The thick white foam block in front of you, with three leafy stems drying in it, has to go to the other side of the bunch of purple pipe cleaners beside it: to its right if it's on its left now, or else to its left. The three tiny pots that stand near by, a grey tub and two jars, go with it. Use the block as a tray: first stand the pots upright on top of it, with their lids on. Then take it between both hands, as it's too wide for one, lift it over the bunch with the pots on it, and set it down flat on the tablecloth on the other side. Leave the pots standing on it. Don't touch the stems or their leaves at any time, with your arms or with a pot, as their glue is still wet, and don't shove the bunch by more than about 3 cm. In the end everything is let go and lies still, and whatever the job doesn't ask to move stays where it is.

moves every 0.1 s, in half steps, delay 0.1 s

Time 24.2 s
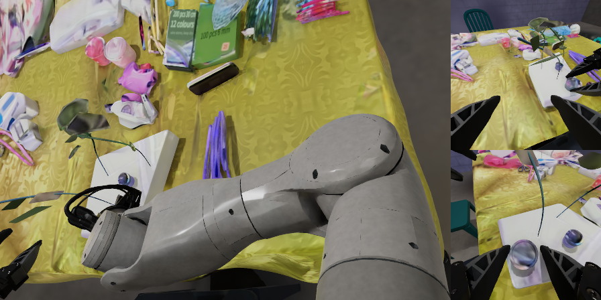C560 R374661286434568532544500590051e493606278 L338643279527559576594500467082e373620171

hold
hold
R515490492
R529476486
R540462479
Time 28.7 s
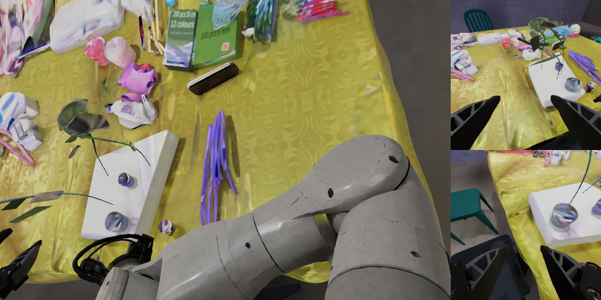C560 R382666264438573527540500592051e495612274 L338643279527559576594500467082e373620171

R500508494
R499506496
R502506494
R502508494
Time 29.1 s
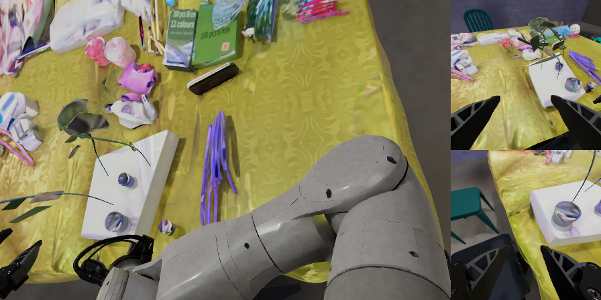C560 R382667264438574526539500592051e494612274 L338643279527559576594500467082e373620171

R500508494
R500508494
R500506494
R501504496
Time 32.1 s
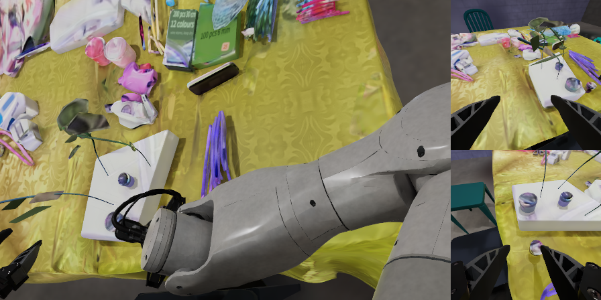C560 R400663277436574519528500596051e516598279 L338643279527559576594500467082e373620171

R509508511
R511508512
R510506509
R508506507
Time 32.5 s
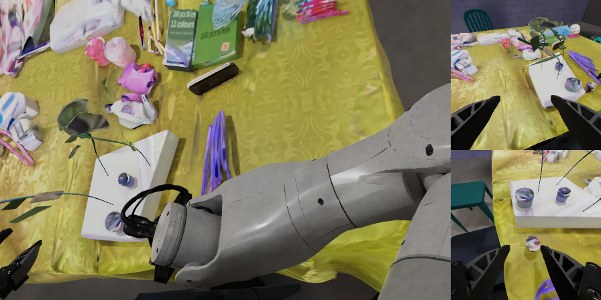C560 R402664278435574518527500596051e518597278 L338643279527559576594500467082e373620171

R506506508500498500500
R506506508
R508504509
R506504506
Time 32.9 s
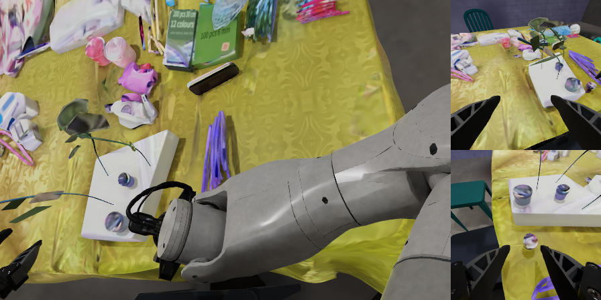C560 R403666279435574517526500597051e519596278 L338643279527559576594500467082e373620171

R506504506
R506504506
R505502506
R503502505
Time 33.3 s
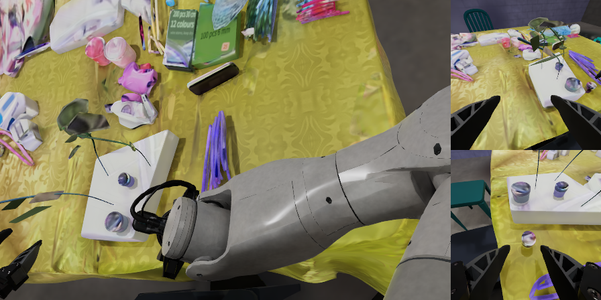C560 R404666280435574517526500597051e520596278 L338643279527559576594500467082e373620171

R505502506501498498500
R505502506
R506502508
R505504506
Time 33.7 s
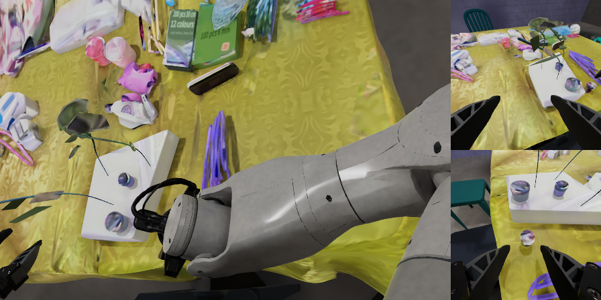C560 R404667280435574516525500597051e520596278 L338643279527559576594500467082e373620171

R505504506
R505502506
R505502506
R505502506
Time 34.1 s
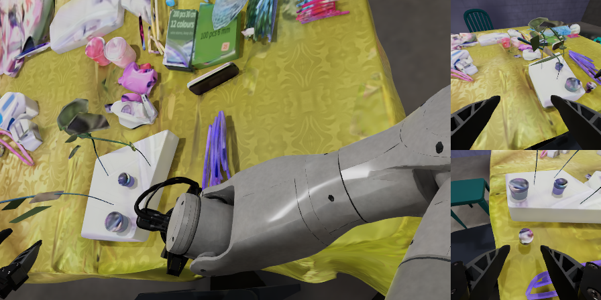C560 R405668281435575516525500597051e521595278 L338643279527559576594500467082e373620171

R503502503
R503500503
hold
hold
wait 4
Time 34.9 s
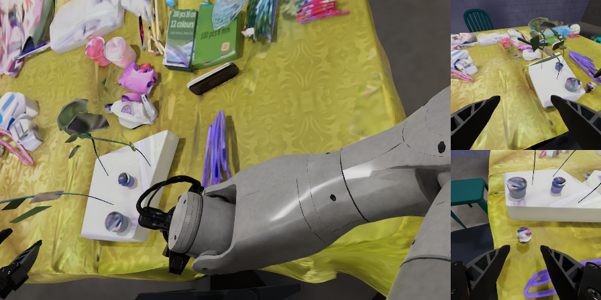C560 R406668281436575517525500597051e521595278 L338643279527559576594500467082e373620171

hold
R491506502
R484512504
R484516504
R484516504
R484516504
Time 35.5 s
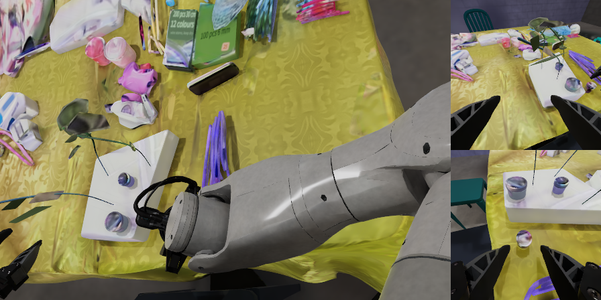C560 R403670282435574517525500597051e518596279 L338643279527559576594500467082e373620171

R482514505
R482516505
R482514503
R484514504
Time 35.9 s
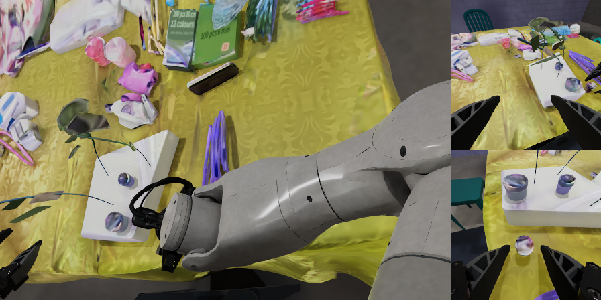C560 R399672283435575517525500597051e514598279 L338643279527559576594500467082e373620171

R484514505
R491510503
R498504501500500500464
R500502500500500500464
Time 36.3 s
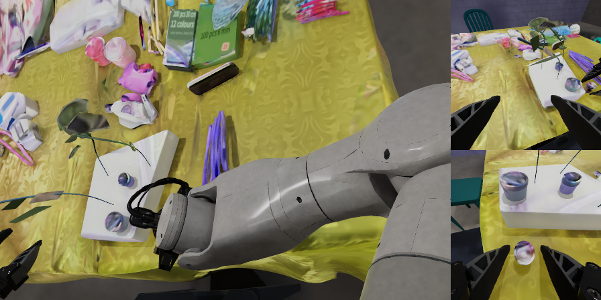C560 R397674283435574517525500597044e512599279 L338643279527559576594500467082e373620171

R500502500500500500478
R499502502500500500490
R499502502500500500490
R502502501500500500490
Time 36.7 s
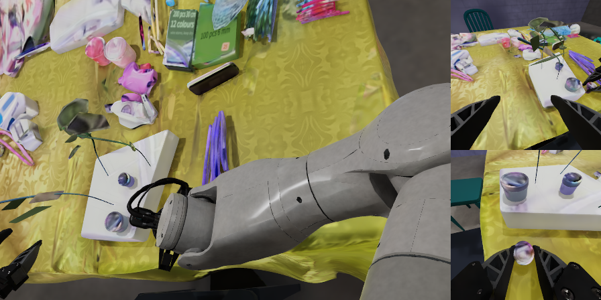C560 R397674283435574516525500597026e512599279 L338643279527559576594500467082e373620171

R504486501
R506470502500502500490
R508456507501514502490
R514452510501524502490
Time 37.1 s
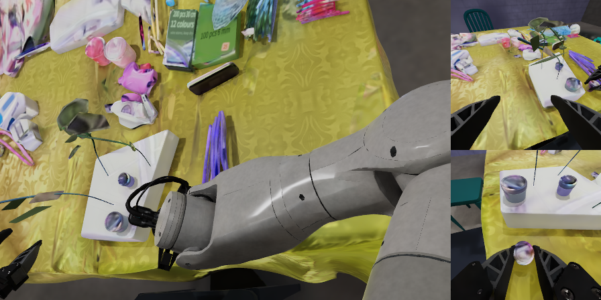C560 R398671284436575518527500596026e513599279 L338643279527559576594500467082e373620171

R506470500499514502490
R497486497
R498496499
R498496499
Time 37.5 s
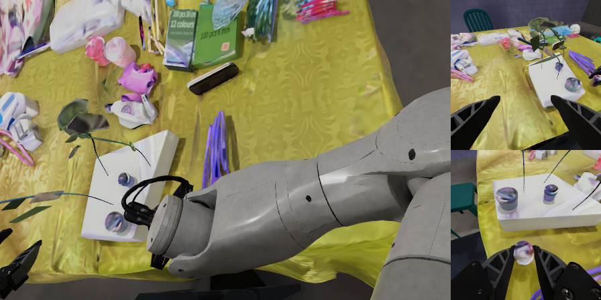C560 R400667285438574524535500594026e515599278 L338643279527559576594500467082e373620171

R498496499
R498496499
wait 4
R494494506500504500490
R488490513500508500490
R483488514500508500490
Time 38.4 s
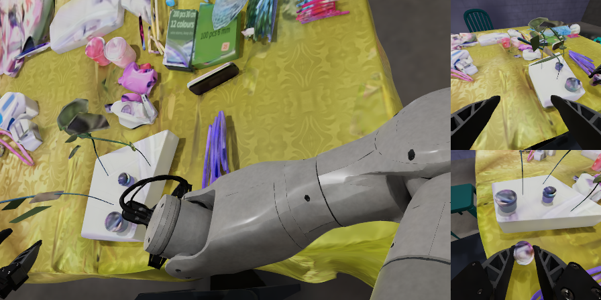C560 R399666285438574525537500593026e514600278 L338643279527559576594500467082e373620171

R483488514500508500490 Le491486489
R483488514500508500490 Le490484486
R485488514500510500490
R485488514500510500490 L499508504507508496500
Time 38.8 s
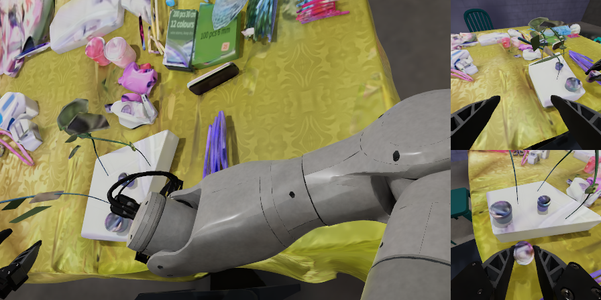C560 R396663288440574529543500590026e511601279 L338644278526559576594500467082e372619170

R483488514500508500490 L497516510514516494500
R485488514500508500490 L492522512515516492500
R485488514500508500490 L492520512516518490500e460490509
R485488514500508500490 L492518512513516491500e452482508
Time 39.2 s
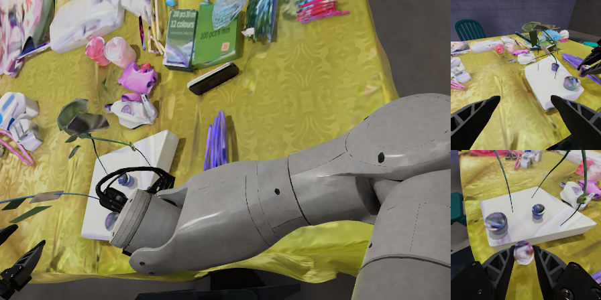C560 R393660291442574533549500587026e507602279 L338646281538550578590501456082e369620173

R485488514500510500490 L490522512508514494500
R485488514500510500490 L493518515506514495500
R483488514500508500490 L492514519501514498500
R483492516500508500490 L492512519498514499460e442470514
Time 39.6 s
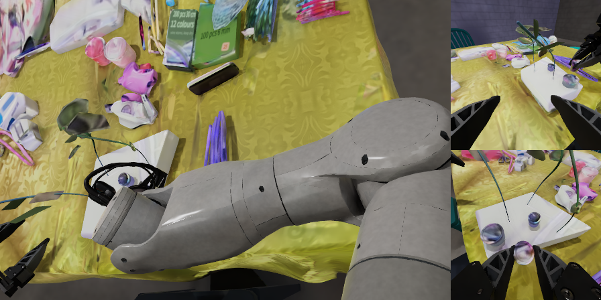C560 R390658294444574537555500584026e503603279 L337650283549544575584500445082e360618177

R483494516500510500490 L492510520500512500460e440464511
R483500516500508500490 L493516517498512499460
R481504515 L494512519498512499460
R483510516 L493508523500512500468
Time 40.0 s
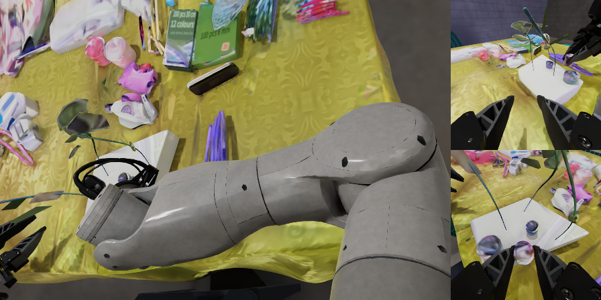C560 R386657296446574540559500581026e498604279 L336652288557545569577500436030e350614182

R483512514 L493508523500512500484e453470525
R486514512 L494508521498510499500e449462524
R486516510 L492514519498510499500
R492518506 L494512521498512499500
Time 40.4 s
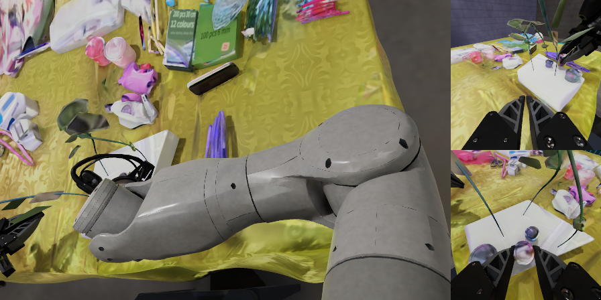C560 R383659299446574540559500581026e495604280 L336654292563545562570501428003e342610189

R498516501 L493508523498512499500
R501510498498500499514 L493508523500510500500e461466538
R499506498500498500513 L493510523500510500500e461462538
R500504500500498500508 L494514519498512501500
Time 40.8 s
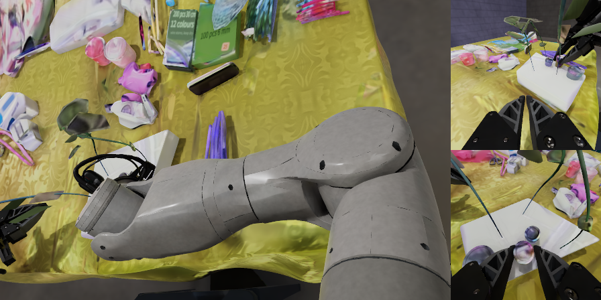C560 R382661300446574540559500581033e494605279 L336656297570546555562501421003e335607197

L496510520498512499500
R509502497 L497508522500512500500
R516500490 L497510524500512500500e479476554
R517498484 L499512523500514500500e481476557
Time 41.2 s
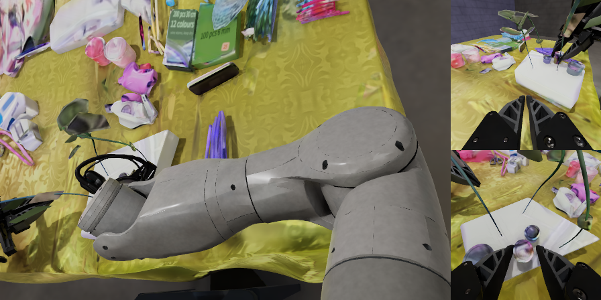C560 R383661299446574539559500581037e495605279 L336658301575547546552500415003e332605208

R518498482 L496512520498512501500
R518500482 L502510520498508501500
R518500482 L504510520499506502500
R519498487501494502526 L510512516499506502500e495490530
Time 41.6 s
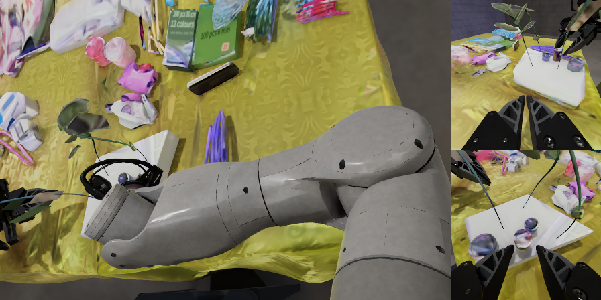C560 R387660297446574540559500581037e500605279 L338660304579549537543500410003e330603218

R519498491503486505526 L510512516499506502500e492484525
R519500499504478507514 L509512513499506504500
R515500505506474508500 L510510514499504504500
R513502506503484503500 L506508508
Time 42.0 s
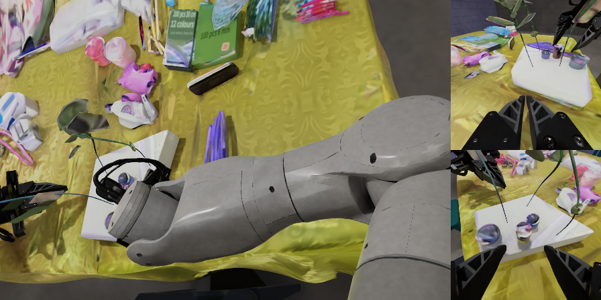C560 R390660295438570534549501587063e507602279 L341663307580551531536500407003e330602224

R510508503501490502500 L506506506500500500500
R506512500501490504500 L509508505499502502500e493486508
R511516503502492501500 L511508505499502502500e493482510
R507516504502494501500 L505506506499502502500
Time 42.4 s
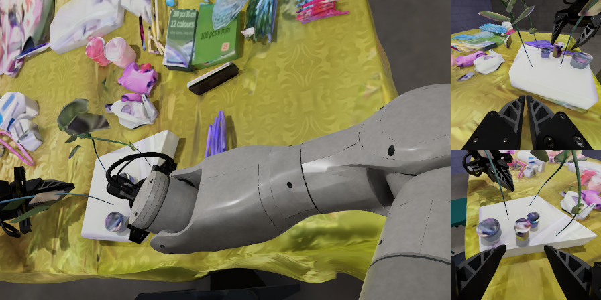C560 R392661296433568529541501591063e511600280 L343664308580552528533500406003e330602226

R505514504501494502500 L508506507
R508516502502494501500 L507506504500500500500
R506514502502496501500 L505506504e494488506
R504512501500496500500 L507504504500500500500e494484506
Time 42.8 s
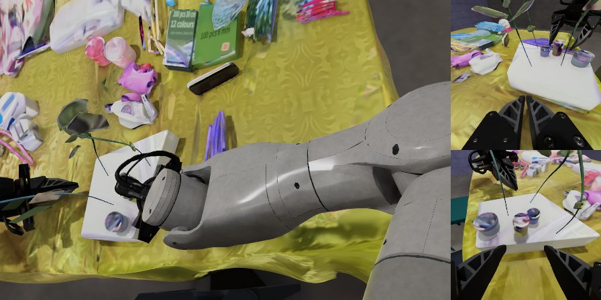C560 R393663296431567527537500593063e513599279 L345665309580553526531500405003e330601228

R506510502500496500500 L501506502499502502500
R505510504502496501500 L505504506
R504510501502496501500 L503504503
R504510501 L503504503500498500500
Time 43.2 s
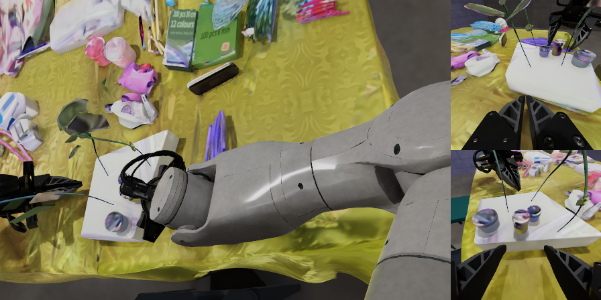C560 R393665296429566526534500594063e513599279 L347666310581554524528500404003e330600230

R503508503500496500500 L504506501
R504506501 L503504503e493486504
R505506504 L501504502500498500500e493484504
R504506501499498502500 L498502501
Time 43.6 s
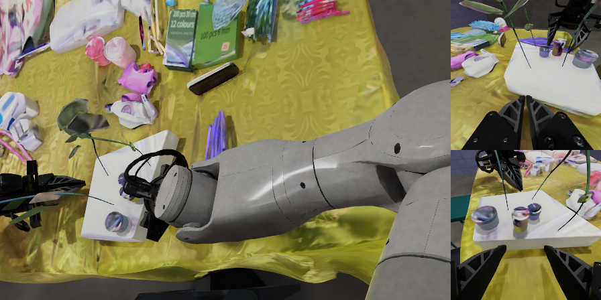C560 R394666297429566524532500595063e514598279 L348667310581555523527500404003e330599230

R504508501 L499502502500498500500
R504510501502498501500 L499504502
R502508499502496501500 L501504502500498500500
R504510499 L501506502
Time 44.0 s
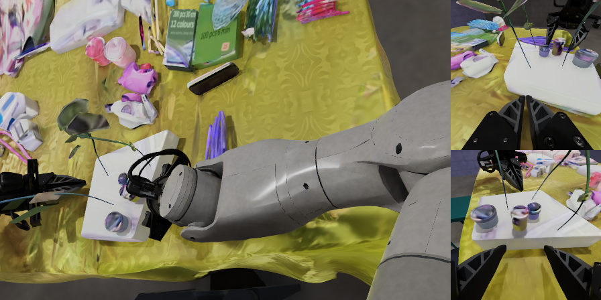C560 R394667297427564524531500595063e514598279 L349667310580555522526500403003e329598231

R504508501500498500500 L503504503500498500500
R504506501 L503504503e496486507
R504508501500496500500 L503502503500498500500e496486507
R504506501 L496502501
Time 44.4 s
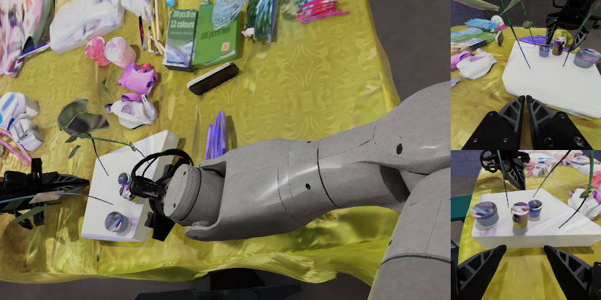C560 R394668297426564522529500596063e514598279 L350667310580556521525500403003e329597232

R503504503 L497502503
L498502501
L498502499
L496502499
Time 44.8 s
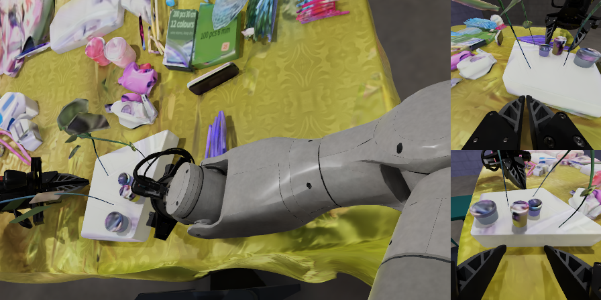C560 R395668297426564522529500596063e515598279 L350667311580556520525500403003e329597232

L496502499
hold
hold
hold
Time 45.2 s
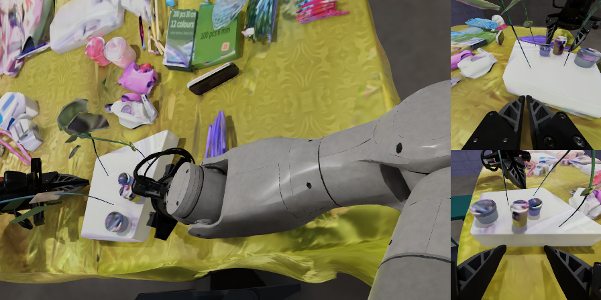C560 R395668297426564522528500596063e514598279 L350668311580556521526500403003e329597232

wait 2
R493502502 L506502500
R486504504 L513504498500502500500
R484506505 L518504495
R484506505 L518506495
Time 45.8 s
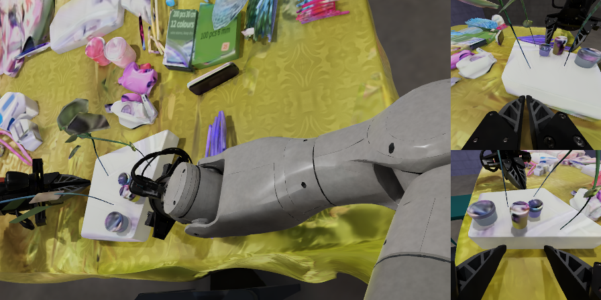C560 R393669298426564522528500596063e513598280 L351668310580556521526500403003e329596231

R482502505 L521504494
R481498507 L521500494
R479498508 L525500493
R474498509 L530500490
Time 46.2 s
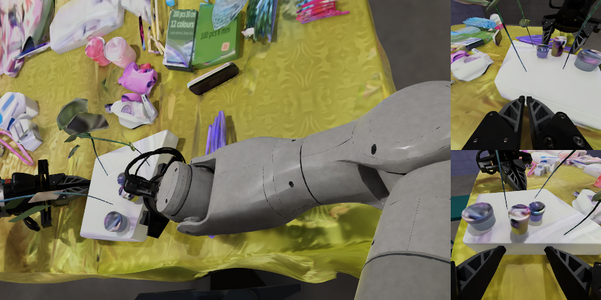C560 R389670298427564521528500596063e509599280 L354669310580557522526500404003e328595229

R481484507 L528484490
R488468505 L530470490499508496500
R497444503 L538456491500508494505
R501422504502502507500 L540446491499506496505
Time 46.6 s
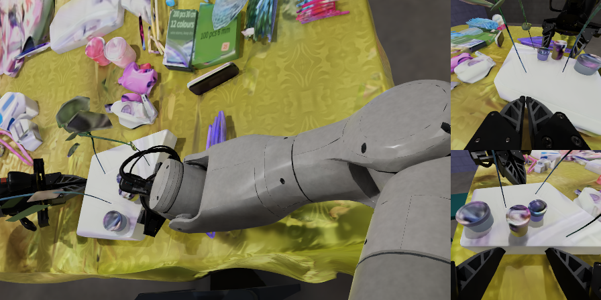C560 R389669299429567521528501596063e508598281 L354665310579557523528501404001e326592226

R515420507504502507500 L554448493499506496505
R527428506505500506500 L567456493499508496505
R513450506503500505500 L551476490499508496505
R492468506502500507500 L531492488499506496505
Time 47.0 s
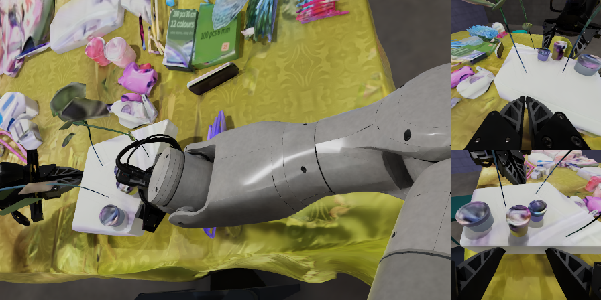C560 R396659299429567522529500596063e515594281 L361655310579557523527501404001e323585223

R486476504502500507500 L524500489499506498505
R486476506502500507500 L524500491499506498505
R484476505502500507500 L524500491499506496505
R484476505502500507500 L524500491499506496505
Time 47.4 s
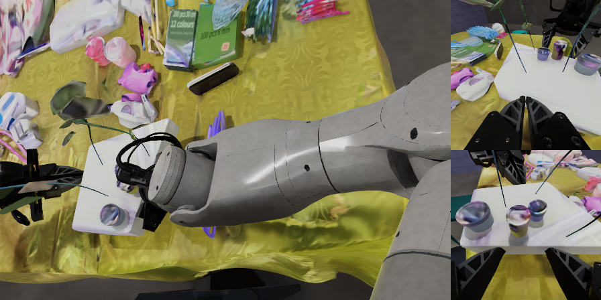C560 R396659299429567521529500596063e517593281 L361655310579557523528501404001e323585223

R484476505502500507500 L524500491499506496505
R484476505502500507500 L524500491499506496505
R496472505502500507500 L532500491499506496505
R506470506502500507500 L543498490499506496505
R513468506504500507500 L547498489497506495505
R513468504504500507500 L547500489497506497505
R516472503503500505500 L547500489499506498505
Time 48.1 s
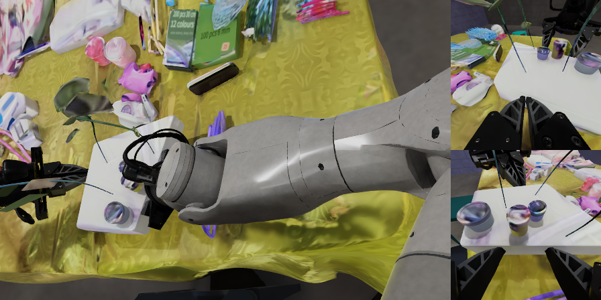C560 R400657299428566522529500596063e520592280 L365654310579557523528501404001e323585223

R516474503 L548500487499506496505
R510476503 L541500488497506495505
R511480503 L543500488497506497505
R518484503 L549500490499506498505
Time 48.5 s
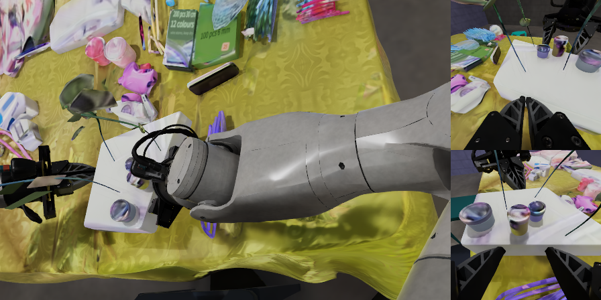C560 R405655299428566522529500596063e525590278 L370654310579557523528501404001e323584222

R520486504 L551498490499506496505
R518486503 L552498488499506496505
R520486504 L552500488499506496505
R520486502 L552500488499506496505
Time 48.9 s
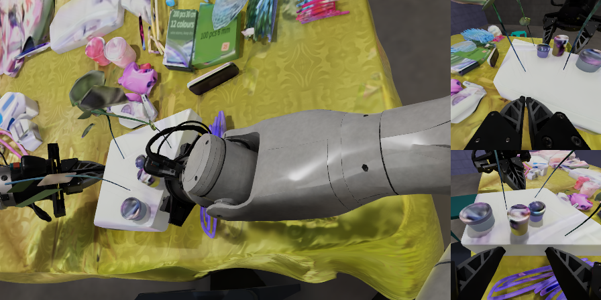C560 R411655300428566522529500596063e530588276 L376654311579557523528501404001e323585223

R520486504 L552500488499506496505
R518486503 L550498488499506498505
R518486503 L550498488499504498505
R520486504 L552498488499504496505
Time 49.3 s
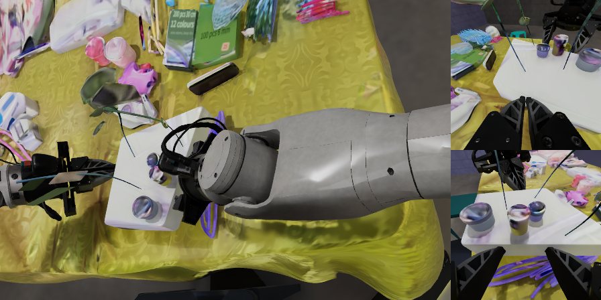C560 R416655300428566522529500596063e535586273 L382654311578557523528501404001e323585223

R520486502 L552498487497506495505
R520486502 L552498487497506495505
R520486504 L552496488499506496505
R519486506 L551494490499506496505
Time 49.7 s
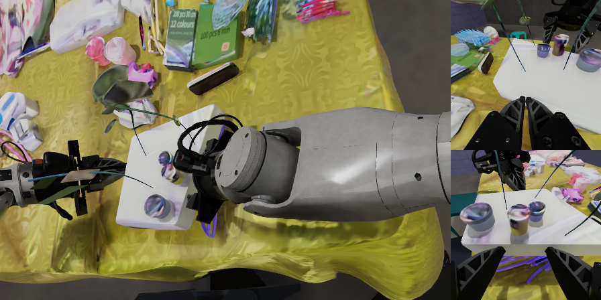C560 R423655300428566522529501596063e540584269 L388655311579557523528501404001e324587223

R519486506 L551494490499506496505
R520486504 L552494488501506496505
R520488504 L552494488499506496505e506522500
R520488504 L552494487499506496505e508526500
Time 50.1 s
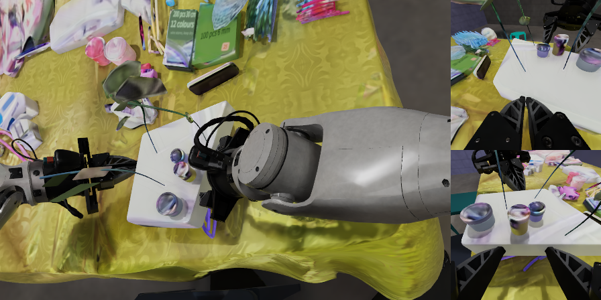C560 R428655300428566522529500596063e544582266 L394655311578557523528501404001e324588224

R520488502 L550494486499506496505
R520486504 L550494488499506496505
R517486505 L550494488499506496505
R519486506 L550492488499506496505
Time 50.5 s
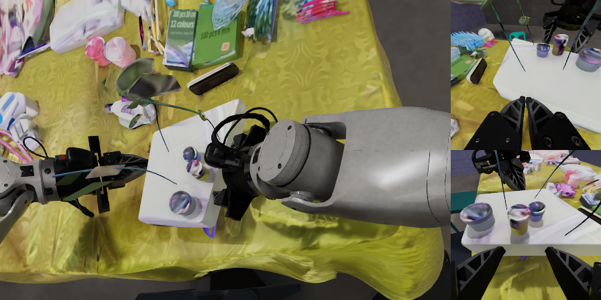C560 R434655300428566522529501596063e548580262 L400655311579557523528501404001e326592224

R520486504 L552492488499506496505
R520488504 L552494488499504496505
R520488504 L550494488499504496505
R520488504 L550492486499506496505
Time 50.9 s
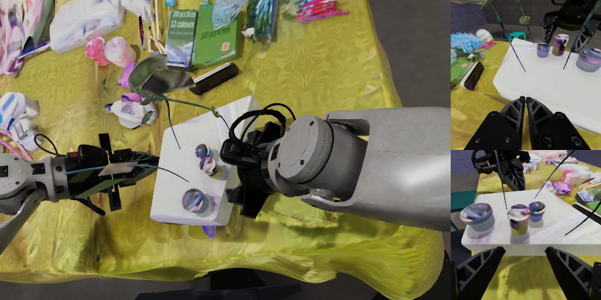C560 R440655300428566522529501596063e551579257 L406655311578557523528501404001e327594225

R520486504 L550492488499506496505
R518488503 L550492488499506496505
R518488503 L550492488501506496505
R520488504 L550492486501506496505
